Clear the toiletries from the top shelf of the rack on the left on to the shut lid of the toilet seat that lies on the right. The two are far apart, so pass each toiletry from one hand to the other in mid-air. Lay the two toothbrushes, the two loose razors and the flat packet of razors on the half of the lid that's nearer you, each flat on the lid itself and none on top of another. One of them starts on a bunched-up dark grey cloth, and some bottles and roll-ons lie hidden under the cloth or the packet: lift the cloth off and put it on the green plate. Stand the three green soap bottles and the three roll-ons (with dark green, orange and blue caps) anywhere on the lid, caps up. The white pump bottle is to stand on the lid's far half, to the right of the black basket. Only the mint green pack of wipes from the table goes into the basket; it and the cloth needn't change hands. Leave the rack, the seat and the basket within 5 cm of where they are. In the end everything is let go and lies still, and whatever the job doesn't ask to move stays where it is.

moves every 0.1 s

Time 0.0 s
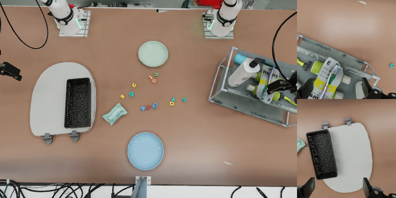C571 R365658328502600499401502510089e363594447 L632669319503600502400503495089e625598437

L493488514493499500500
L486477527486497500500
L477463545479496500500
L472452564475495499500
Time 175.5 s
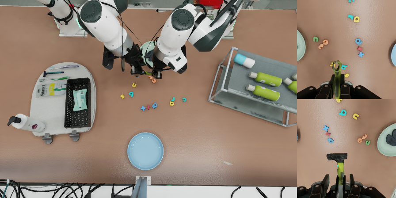C571 R494681350539592500502500600042e385602438 L506691352482598501499500400014e599603438

R495499503 L503501502
R495499504 L502501502
R496499504
R496500504
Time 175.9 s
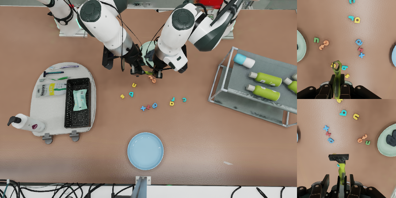C571 R493680350539592500501500600042e385602438 L506691353483598501499501400014e600602438

R496501504
R497501503
R498501502
hold
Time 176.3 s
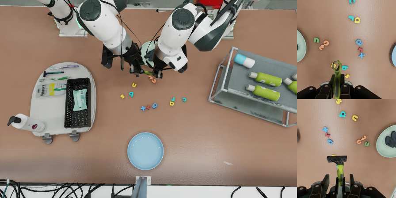C571 R492680351538593500501500600042e385601439 L506691353483598501499501400014e600602438

hold
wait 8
R505508498
R508515498501499500500
R510520498
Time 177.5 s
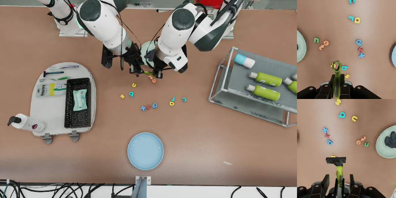C571 R492681352537593500501499600042e385601439 L506691353483598501499501400014e600602438

R511519497
R513519496
R514518495
R513517495
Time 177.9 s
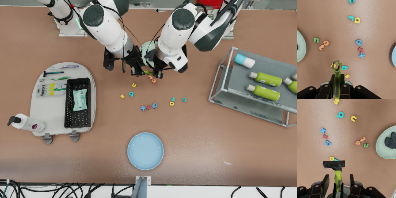C571 R493685352537593502501498600042e386602437 L506691353483598501499501400014e600602438

R513516496
R512516496
R512515496
R511515495
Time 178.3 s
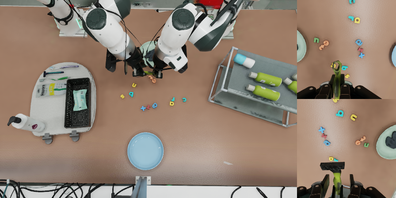C571 R495688352538593502501498600042e387603436 L506691353483598501499501400014e600602438

R510513495
R509510495
R508508495
R507507495
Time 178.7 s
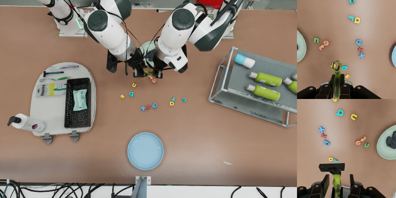C571 R495689352538593502501498600042e387604435 L506691353483598501499501400014e600602438

R507506495498499500460
R507506495498499500460
R507506496499499500460
R505504497500499500474
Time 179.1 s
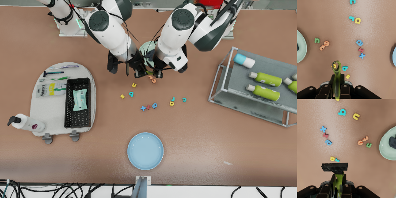C571 R496690351538593500500500600016e387604435 L507691353483599501499501400014e600602438

R505503500501499500484 L498499498
R504503501501499501484 L498499499
R503503501501499501484 L497499500
R502502502 L496498500
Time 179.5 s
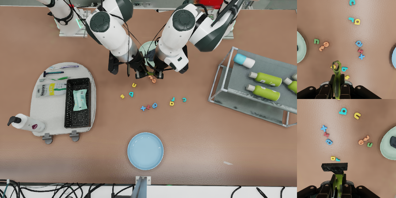C571 R497690350538593500500500600016e388605434 L508692352483599501500501400014e600602438

R501502503 L495498501
R501502503 L495498501
R501502503 L495498501
R501502502 L495498500
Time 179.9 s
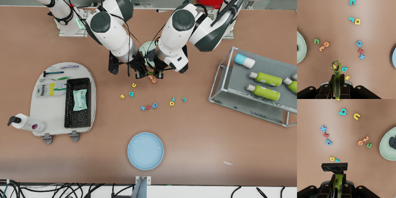C571 R497691350537593501499499600016e388605434 L507692353483599501499501400014e600602438

R502502502 L496497500
R502501502 L496497499
R502502502 L496497499
R502502501 L496497499
R502502501 L496497499
R502502501 L496497499
R502502501 L496497499
R503502501 L497498499
R503502501 L497498499
R503502502 L497498499
R503502502 L497498499
R503503502 L497498499
R503503502 L497499500
R503503502 L497499500
R503503502 L497499500
R504503502 L498499500
R504503502 L498499500
R504503502 L498499500
R504503502 L498499500
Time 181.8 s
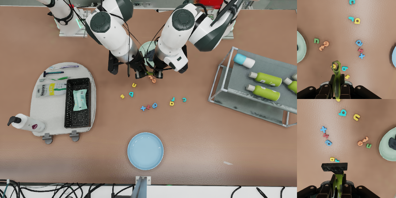C571 R496690350536593501499499600016e388605434 L507691353483599501499501400014e600602438

R504503502 L498499500500500500523
R504503502 L498499500500500500523
R504503502 L498499500500500500523
R502501500 L503503501501499499513
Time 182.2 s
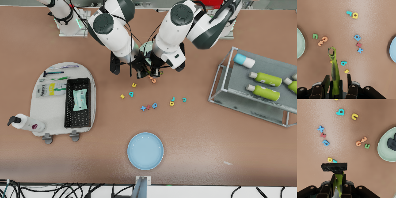C571 R498693352536593503498498600016e389606434 L503688353480598499497498400037e599602439

R499494496 L513512500503498497500
R496490493498502498490 L516515499503498496500
R495490495499502499490 L515514500503498497500
R494493497 L511511501502499497500
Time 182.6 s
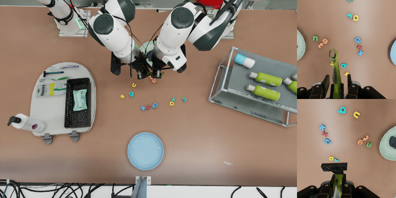C571 R498692351537593501499499600016e389606433 L505690352482598500498500400037e599603438

R494495501 L506506502
R495497503 L503501502
R497498505 L501498501
R488511507 L506485501
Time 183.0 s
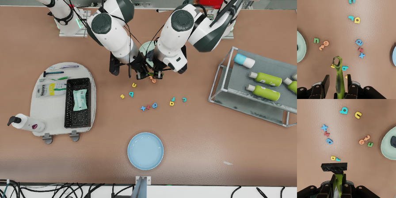C571 R498691350537593501499500600016e389606433 L506692353483599501499501400037e599602438

R478524508 L511472502
R477526507 L513469502
R471525509500500498490 L525472504499502500500
R466521512499500496490 L536480507499504499500
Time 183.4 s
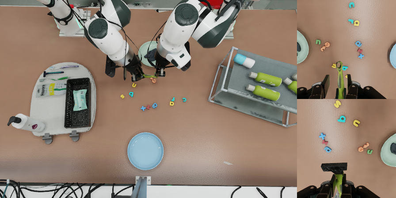C571 R491698350536593501501499600016e386604435 L510685353484599501498501400037e601601440

R461518516499500496490 L545489510500506499500
R455516518499500496490 L551496513500506499500
R453515520499500497490 L553498516500506499500
R453514520499500496490 L554499518500507500500
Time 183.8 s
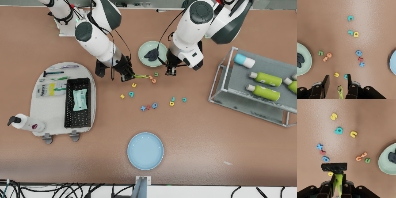C571 R478704354538592501503498600016e382600440 L523685354487599502493501400037e606597445

R454514520499500496490 L553499519500507500500
R454514520498500496490 L553499519499507500500
R455513519498500496490 L552499518499506500500
R455513518498500497490 L551499518499506500500
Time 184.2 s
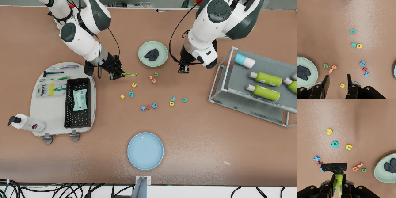C571 R465709358540591501504497600016e377596446 L538686357490599503487502401037e611594452

R455512518498500497490 L550499518499506500500
R456512517498500497490 L550499518499507501500
R456512516497501496490 L550499518499507501500
R455511515497501496490 L550499517499507501500
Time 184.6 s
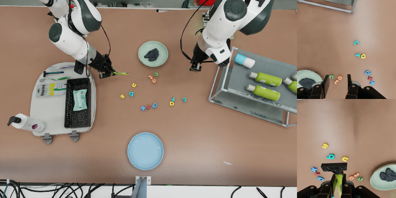C571 R451715363542591501505497600015e374594452 L553687360492600503481502402037e616592459

R454511515497501496490 L549499517499506501500
R454510515497500497490 L549499517499506501536
R455510514497500497490 L549499518499506500536
R456510514497501497490 L549499518498507500535
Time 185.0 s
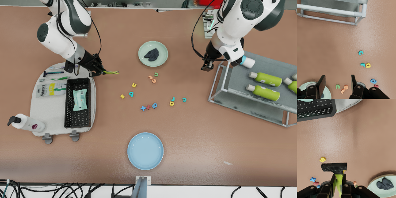C571 R437720367544590500506497600015e372592457 L567688363493600504476502403058e620590466

R456510514497501496490 L549499517498507500521
R456510514497501496490 L550499517498507499508
R456510513497501496490 L552499516498507499500
R457509513497501496490 L553499515497507498500
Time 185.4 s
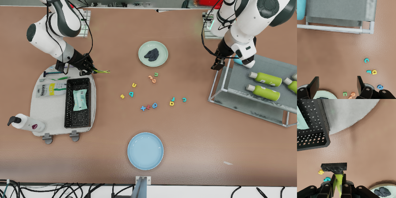C571 R423725371546589499508497600015e370591460 L580689367493600505471503404073e623590472

R458508514497500496490 L554499514497507498500
R459508514497500496490 L554498514497507497500
R459508514497500496490 L554498515497508497500
R459507514497500495490 L554498515496508497500
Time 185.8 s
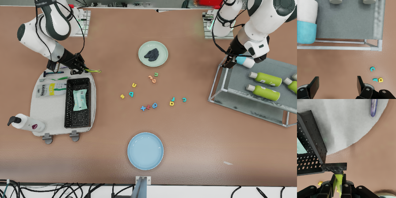C571 R410730375547588498509498600015e368591462 L595690370495600505466503406073e626590478

R460507514497500495490 L554498515496508497500
R460507514497501495490 L554499515496508497500
R460507513497501495490 L553499515497508497500
R463506512497501495490 L550499514497507497500
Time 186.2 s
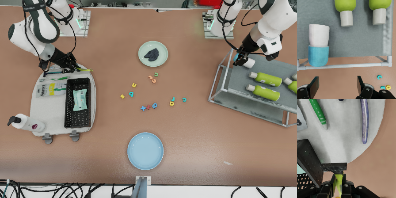C571 R396735380549587497510497599015e365591462 L609691373497600504460502408073e628590484

R474503508497500496490 L538498511497506498500
R479501505497500496490 L532497510497505498500
R484500504497500496490 L528497509497505498500
R485500503497500496490 L526497508497505497500
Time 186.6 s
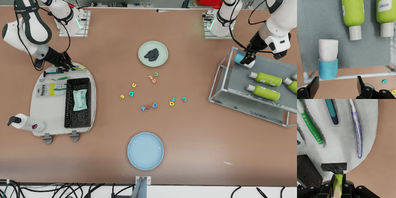C571 R388737382550587497511497599015e364591462 L618692375498600503457502410073e629591487

R485501502497500497490 L525497508497505497500
R487501501497500497490 L522497507497505498500
R490500500497499497490 L519496506497504498500
R492500500497499497490 L517496506497504498500
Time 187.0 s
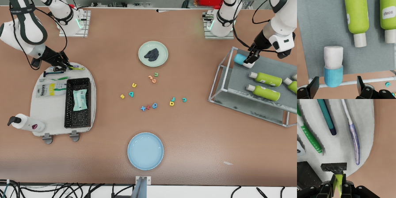C571 R384738384551586496512498599015e363591462 L623692376499600503455502411073e629591488

R493501500497499497490 L516496506497504498500
R492501500498499498490 L516496506497504498500
R492501499498499498490 L516497505497503498500
R495501498498499498490 L513496505497503498500
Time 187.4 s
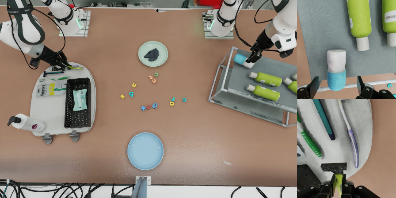C571 R382739385551586495512498599015e362591462 L626692377499600503454502411073e630591489

R497500498498499498490 L510496504497503498500
R498500498498498498490 L508496503497503499500
R499500497498498498490 L507496503497502499500
R499500497498498498490 L507496503498502499500
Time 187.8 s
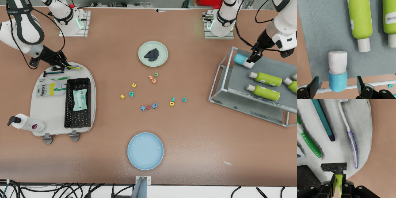C571 R381739385552585495512498599015e362591462 L627692377499600502453502412073e630592490

R499500497 L506496503498502499500
R499500496 L504497502
R500500496 L501499501
R501501496
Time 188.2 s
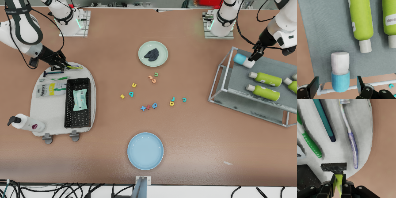C571 R381738385553585495511499599015e362591462 L628691378500600501452501412073e630592493

R501501496 L500501498
R501501496 L500501497
R501501497 L500501497
R501501498 L500501497
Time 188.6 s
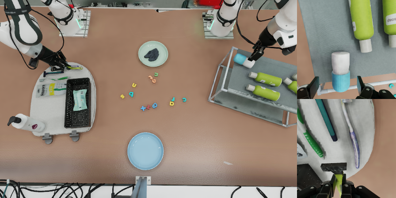C571 R381738384553585495511500599015e362591461 L628691378500600501452501412073e630592493

L500501497
L500501498
L500501498
L500501498
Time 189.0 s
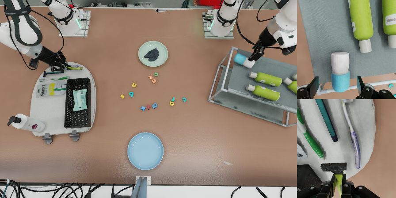C571 R381739384553585495511499599015e362591460 L628691378500600500452500412073e630592493

L500501498
R497508501500502500490 L506514495
R494514502500504500490 L510524493
R491519503500505501490 L513531492
R490518503500503502490 L511526495
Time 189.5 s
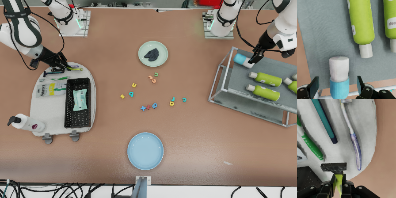C571 R381741384554584493514500599015e361591458 L630696376500600500452500412073e630592490

R493517503501502502490 L507523497
R496515502 L503520498
R498512500 L501518499
R499511498 L501517499
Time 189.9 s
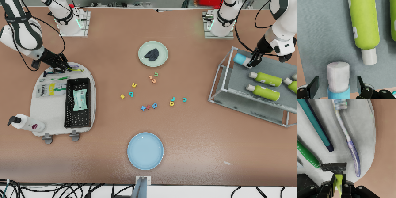C571 R380745384554584493515499599015e361592454 L631701376500600500452500412073e630591487

R500510498 L501515500
R501510498 L502513500
R502510499 L502512500
R502509499 L502512500
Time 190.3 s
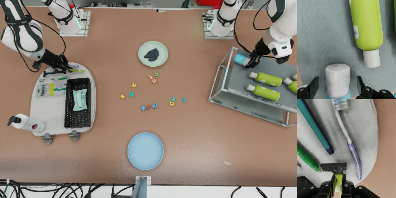C571 R381747384555583492516499599015e361593452 L631705376500600500452500412073e630591485

R502509499 L501512500
R501507499 L501509500
R500505500 L501506500
R500504500 L501504499
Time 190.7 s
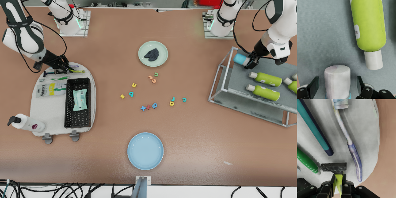C571 R381748384554584493516499599015e361593450 L631707376500600500452501412073e629590484

R499503500 L501503499
R500503500 L501503500
R500502501 L501502500
R500501501500501501514 L501502500500499500460
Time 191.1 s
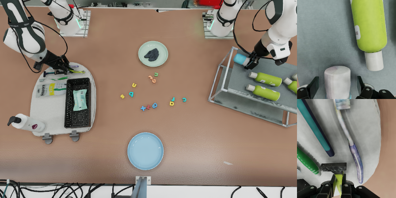C571 R381749384553585492515499599015e361594450 L632707376500600501452501412072e629590483

R500501501500501500509 L500501500500500500460
R500500502500501500509 L499500500500500500460
R500500502 L499500500500500500460
R500500502 L499500500500500500462
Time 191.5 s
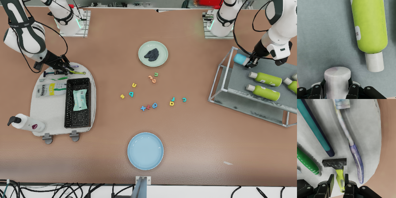C571 R381749383553585492516499599024e362594450 L632707376501600501452501412038e629590483

R500500502 L499500500500500500462
R500500502 L499500500500500500462
R500500502
hold
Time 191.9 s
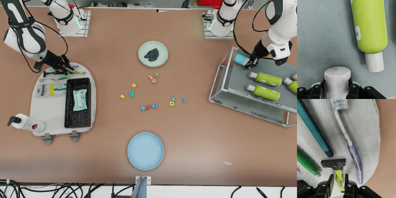C571 R381749384553585492516499599024e362593450 L632707376501600501452501412038e629590483

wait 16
R502482499 L496483500
R504465499 L493466499500499501490
R516459496500499499500 L478464498502497504490
R528457496 L465464498503495506490
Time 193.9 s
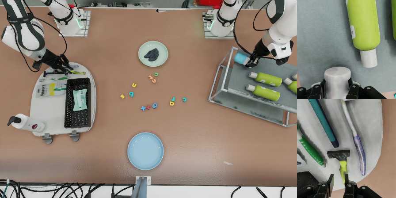C571 R383743381553584490516501599024e362592455 L630703374500600501452501412038e629590483

R537461497501498498500 L453470498504494508490
R529475502502498499500 L461479500503495507490
R530481502503498499500 L459485500504495507490
R531485500503498499500 L457489499504494508490
